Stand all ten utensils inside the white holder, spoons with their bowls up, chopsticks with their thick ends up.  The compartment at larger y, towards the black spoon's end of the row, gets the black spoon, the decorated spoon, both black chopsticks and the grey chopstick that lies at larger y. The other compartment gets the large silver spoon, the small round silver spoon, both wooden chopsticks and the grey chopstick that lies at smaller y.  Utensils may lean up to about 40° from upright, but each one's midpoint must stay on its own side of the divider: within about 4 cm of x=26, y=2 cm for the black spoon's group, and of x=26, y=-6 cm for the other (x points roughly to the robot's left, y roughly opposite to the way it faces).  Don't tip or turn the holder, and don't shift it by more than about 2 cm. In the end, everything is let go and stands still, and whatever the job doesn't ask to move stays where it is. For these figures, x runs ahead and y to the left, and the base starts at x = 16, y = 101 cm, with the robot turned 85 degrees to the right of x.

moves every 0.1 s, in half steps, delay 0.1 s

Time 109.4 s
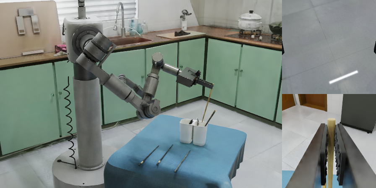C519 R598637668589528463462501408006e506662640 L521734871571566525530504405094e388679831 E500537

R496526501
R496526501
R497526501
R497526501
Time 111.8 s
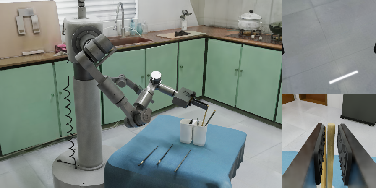C519 R594667671589528464462501408016e492671633 L521734871571566525530504405094e388679831 E500537

hold
hold
hold
R483486507
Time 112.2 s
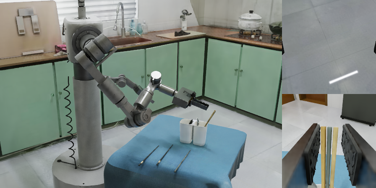C519 R594667671589528464462501408021e492671634 L521734871571566525530504405094e388679831 E500537

R464472514
R447456502506506502505
R437446486511512504505
R463466490508508502500
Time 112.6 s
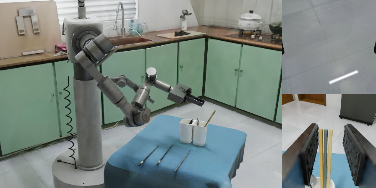C519 R586660671588529462459503409025e490671636 L521734871571566525530504405094e388679831 E500537

R492492499e491502510
Re490504505
hold
hold
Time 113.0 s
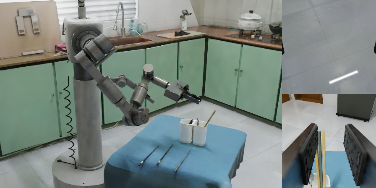C519 R583658670586531460457505410025e489672639 L521734871571566525530504405094e388679831 E500537

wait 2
R500502494502500501500e499500497
R502510480507506504500e496500499
R505524459514514509500e497500503
R506536443521520513500e495500503
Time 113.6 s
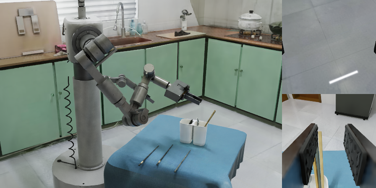C519 R583659667585533459454507412025e488672639 L521734871571566525530504405094e388679831 E500537

R503548427527526515500e493500502
R498558415532532517500e493500502
R490570406536536520500e491500503
R481578403539540521500e491500501
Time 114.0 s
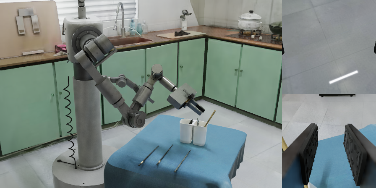C519 R584670651571552452436519426025e487672640 L521734871571566525530504405094e388679831 E500537

R471584402543542522500e492500499
R461588405545546523500e492500499
R449590412548548522500e492500498
R442588420548548520500e491500495
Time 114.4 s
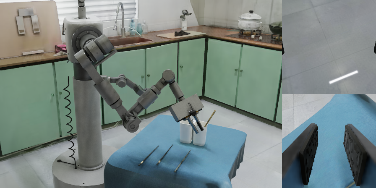C519 R577688630544577455413525458025e486672640 L521734871571566525530504405094e388679831 E500537

R436584431546548519500e492500493
R433578440544548519500e494500492
R434570449543548516500e495500490
R437560461540546513500e493500489
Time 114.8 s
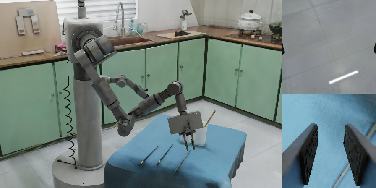C519 R564705616519595474402520500025e484672639 L521734871571566525530504405094e388679831 E500537

R441552468536542512500e493500489
R445544474532536511500e495500490
R454534481529530507500e494500492
R464526488523526506500e496500492
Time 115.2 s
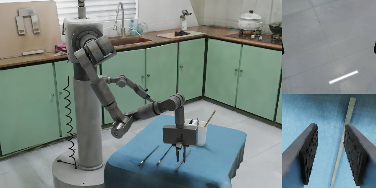C519 R552716609506600495406508533025e483672636 L521734871571566525530504405094e388679831 E500537

R475518492515520505500e498500493
R485510495510510503500e499500496
R494502498e499500497
hold
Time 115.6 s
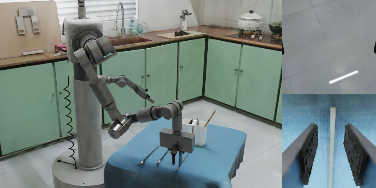C519 R548719607504600505410501544025e482672635 L521734871571566525530504405094e388679831 E500537

hold
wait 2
R501510504
R502518507
R502522507
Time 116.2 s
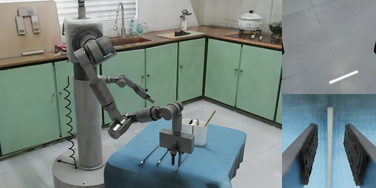C519 R547721608503600506410500544025e482672635 L521734871571566525530504405094e388679831 E500537

R504522508
R504522508
R504520508
R503512505500500500475
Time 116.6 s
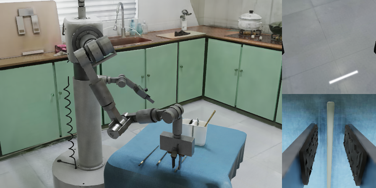C519 R548725610503600506410500544025e481673637 L521734871571566525530504405094e388679831 E500537

R501504503500500500475
R500500500500500500493
hold
hold
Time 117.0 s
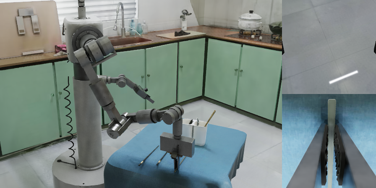C519 R548726610503600506410500544005e481673637 L521734871571566525530504405094e388679831 E500537

hold
R501486504
R503472509
R507460517497492501496
R509454524493484502496
R510452526489474503496
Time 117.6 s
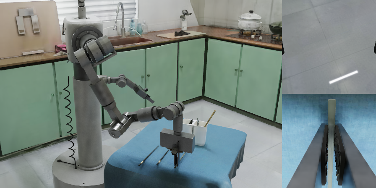C519 R548721614502600505408500540005e482672638 L521734871571566525530504405094e388679831 E500537

R510452528488468505496
R512450529486466504496
R514448530484466503496
R514448534482468503496
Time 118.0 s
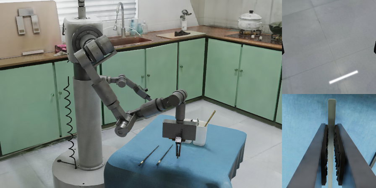C519 R550711620499600496401499517005e487670639 L521734871571566525530504405094e388679831 E500537

R514450534480468502496
R514448534479468500496
R515446537479470500496
R515446538477470499496
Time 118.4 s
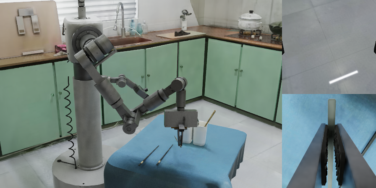C519 R553700627500598481400499493005e492668641 L521734871571566525530504405094e388679831 E500537

R515444537478470497496
R516442541477472494496
R519438546475474494496
R519438546475474494496
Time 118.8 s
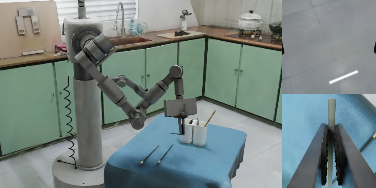C519 R556688635509593464404498472005e496666644 L521734871571566525530504405094e388679831 E500537

R517440544475474492496e512488540
R519438546474474489496e505488548
R519434552473476487496
R521432553473478485496
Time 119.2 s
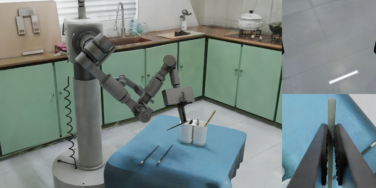C519 R560676645522584450411496455005e499663652 L521734871571566525530504405094e388679831 E500537

R521434553473478485496
R521434553474480483496e498488544
R521432553474480483496e491490546
R519432557475480481496
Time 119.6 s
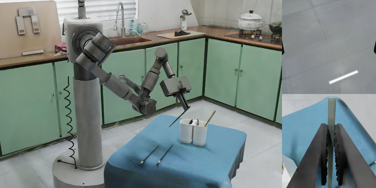C519 R564662656540569440419496442005e501660659 L521734871571566525530504405094e388679831 E500537

R521430557473482479496
R521430559473484479496
R522428562473484479496
R522430562474484477496
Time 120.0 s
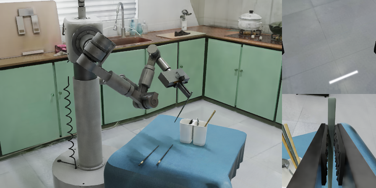C519 R568647668557549434426495433005e502658666 L521734871571566525530504405094e388679831 E500537

R521436559475486475496
R516452547479488481496
R513464538484492484496
R506482519492496491496
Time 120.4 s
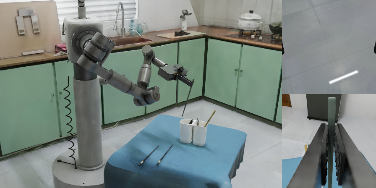C519 R572636679569528433432494427005e503655669 L521734871571566525530504405094e388679831 E500537

R502494507
hold
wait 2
R500510500
R498520499
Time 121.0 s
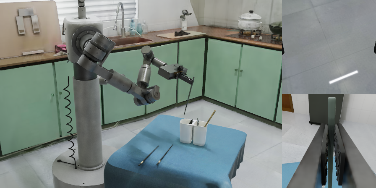C519 R573634681571525434433494426005e503655670 L521734871571566525530504405094e388679831 E500537

R498524499
R498526499
R500526500
R500526500
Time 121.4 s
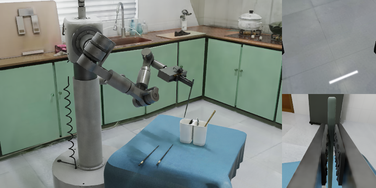C519 R572638681571524434433495426005e501657669 L521734871571566525530504405094e388679831 E500537

R497526501
R497526501e501504490
R498526499e504502489
R500524500
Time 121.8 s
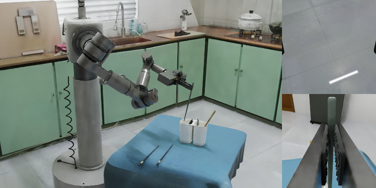C519 R573644682571524434433495426005e500659667 L521734871571566525530504405094e388679831 E500537

R500524500
R498526499
R498526499
R499526502
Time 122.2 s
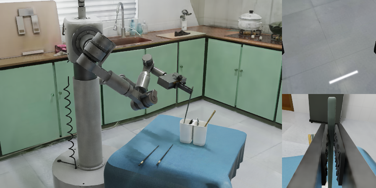C519 R572649681571524434433495426005e499660666 L521734871571566525530504405094e388679831 E500537

R499526502
R497526501
R498526499
R498524499
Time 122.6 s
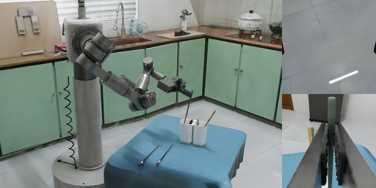C519 R572654681571524434433495426005e497662665 L521734871571566525530504405094e388679831 E500537

R498524499
R499526502e500502494
R499526502e502502494
R500524500
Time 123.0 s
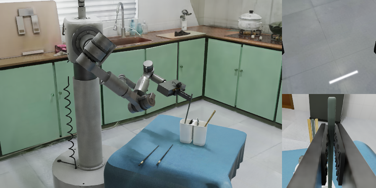C519 R572660682571524434433495426005e495663664 L521734871571566525530504405094e388679831 E500537

R498526499
R498526499
R498526499
R497526501
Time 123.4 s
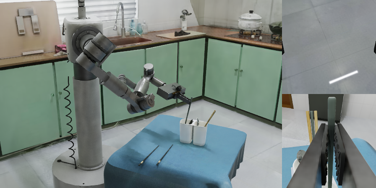C519 R572665682571524434433495426005e494664663 L521734871571566525530504405094e388679831 E500537

R497526501
R499524502
R500514500499500502516
R500504500500500500516
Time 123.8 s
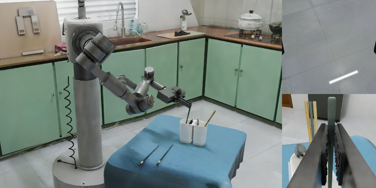C519 R572670681571524433432495426008e492665662 L521734871571566525530504405094e388679831 E500537

R500500500500500500509
hold
hold
hold
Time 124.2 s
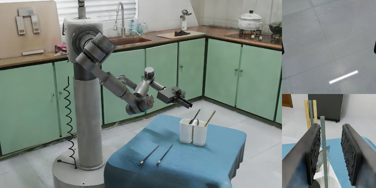C519 R572670681571524433433495426020e492665663 L521734871571566525530504405094e388679831 E500537

R485486514
R470472526
R464450533508504501505
R464432533514510502505
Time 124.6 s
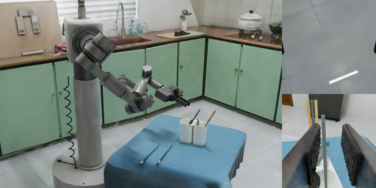C519 R568667685570525434433494426022e492664666 L521734871571566525530504405094e388679831 E500537

R481454521510506501500e521474534
R495486509e515488507
hold
hold
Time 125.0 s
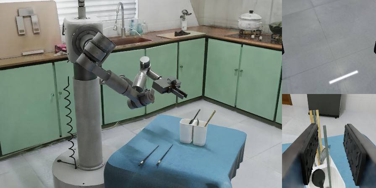C519 R564659689569529433431498428025e494660672 L521734871571566525530504405094e388679831 E500537

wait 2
R499504497502502501500e499500502
R498516493506504506500e494502500
R494532487513504513500e489506496
R488550479520506517500e484512493
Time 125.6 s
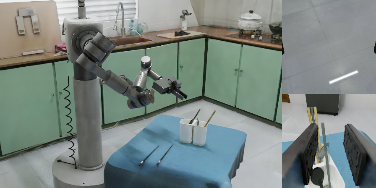C519 R564661688566533433429498429025e494661671 L521734871571566525530504405094e388679831 E500537

R483562474527510521500e478514491
R478572470532514525500e473514491
R471580465536518526500e470516488
R466584462539520528500e467518485
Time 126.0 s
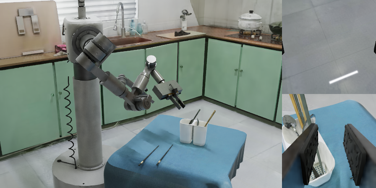C519 R560675682553557437423500436025e489663670 L521734871571566525530504405094e388679831 E500537

R461586460544524527500e465520484
R457586457544528525500e464520482
R455582452544530525500e463518479
R453576445546534521500e461518477
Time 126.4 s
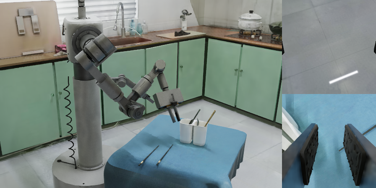C519 R552693674529583453413503451025e482667666 L521734871571566525530504405094e388679831 E500537

R452570440542540518500e463518473
R452564434539542515500e463516471
R454554428539542511500e461516471
R454548422535544507500e462516469
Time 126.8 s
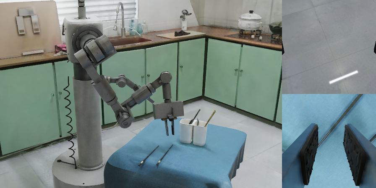C519 R542707661507597477402502479025e474671661 L521734871571566525530504405094e388679831 E500537

R457542419530544506500e466514470
R458536417524542504500e466512470
R458530415519540500500e468512470
R460524415515538499500e469510471
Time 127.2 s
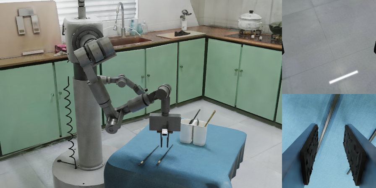C519 R533716644500600497401500512025e467674655 L521734871571566525530504405094e388679831 E500537

R462518422513534500500e475508473
R468512431509530499500e480506477
R472508443505524497500e481504481
R478506457503516499500e486504485
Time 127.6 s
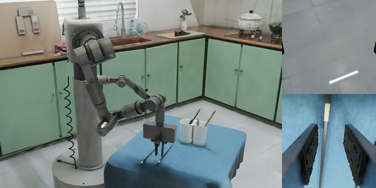C519 R526719629501600506406499535025e462676650 L521734871571566525530504405094e388679831 E500537

R487504475503510499500e492502491
R497500491e497500497
hold
hold
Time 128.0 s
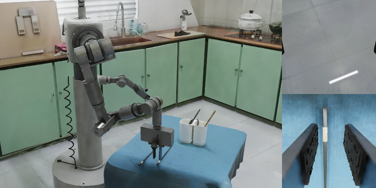C519 R524720624503600507409499541025e460676648 L521734871571566525530504405094e388679831 E500537

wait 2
R506510502
R510520501
R511522504
R511520506
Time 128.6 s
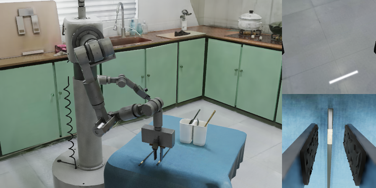C519 R525722623503600506409500541025e460676648 L521734871571566525530504405094e388679831 E500537

R506522506
R504522508
R501512504500502500475e490502491
R499504502500502500475e494502487
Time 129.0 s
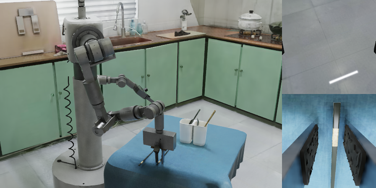C519 R527726625503600507409500542016e459676649 L521734871571566525530504405094e388679831 E500537

R499500497499500502494
hold
hold
hold
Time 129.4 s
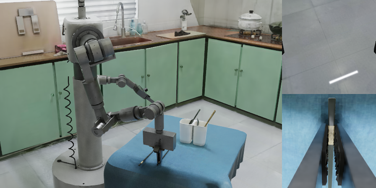C519 R527727626503600507409500542005e459676648 L521734871571566525530504405094e388679831 E500537

R504482508
R508462513
R525432531492494498497
R538412544487488496497
R545406550478482495497
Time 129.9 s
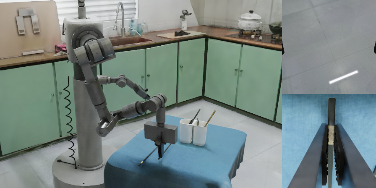C519 R530717629503600503408502539005e464675649 L521734871571566525530504405094e388679831 E500537

R542410552472480495497
R545410555470478495497
R547410555470478495497e567478520
R548410553471478493497e568472524
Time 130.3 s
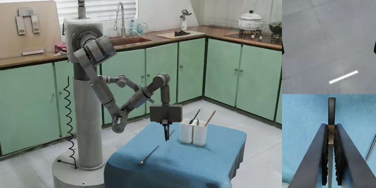C519 R539698641508598484403511524005e477671655 L521734871571566525530504405094e388679831 E500537

R546412553471476493497
R545412557470478495497
R549410558470478495497
R549412558470478495497e550452560
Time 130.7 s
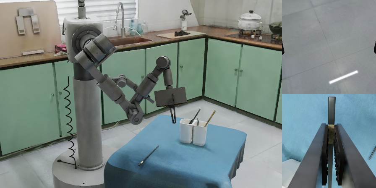C519 R548679652516592464402519504005e490665661 L521734871571566525530504405094e388679831 E500537

R547414557470478495497e537452567
R547412564470478495497
R549410562470478495497
R549412562473476493497
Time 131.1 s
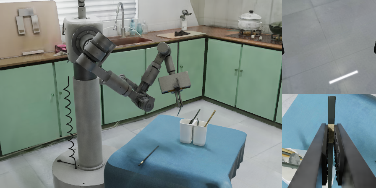C519 R558661664525581448403520483005e500655673 L521734871571566525530504405094e388679831 E500537

R548416560473476493497
R547422557470478495497e518452548
R547424557470478495497e512456546
R535442547470478495497
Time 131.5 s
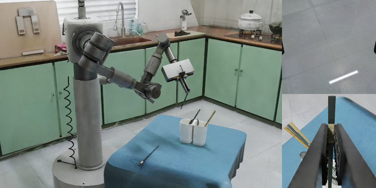C519 R568645676538567437409517463005e506645681 L521734871571566525530504405094e388679831 E500537

R526460536470478495497
R515480519470478495497
R504492506470476495497
R500500500470476495497
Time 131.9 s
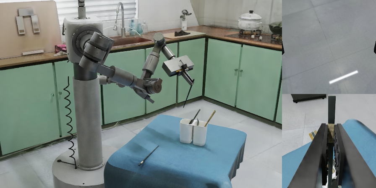C519 R573637683552551431417511445005e505644683 L521734871571566525530504405094e388679831 E500537

R501500498470478495497
R501500498470478496497e495534458
R501500498470478495497e498532453
R503500499477484494497
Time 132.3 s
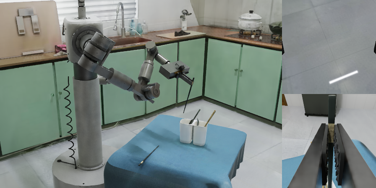C519 R573636683565533432428500431005e503652676 L521734871571566525530504405094e388679831 E500537

R502500501482488498497
R500498500490492499497
hold
hold
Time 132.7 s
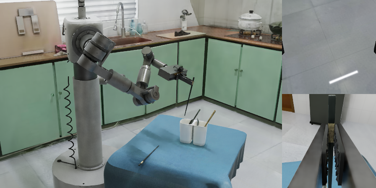C519 R573636683571524434433493426005e502656671 L521734871571566525530504405094e388679831 E500537

hold
hold
R500512500
R500522500
R497524501
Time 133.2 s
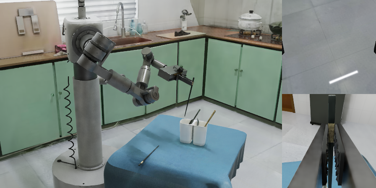C519 R573637683571524434434493425005e501656670 L521734871571566525530504405094e388679831 E500537

R497524501
R498526499
R500526500e501504490
R500526500e503502490
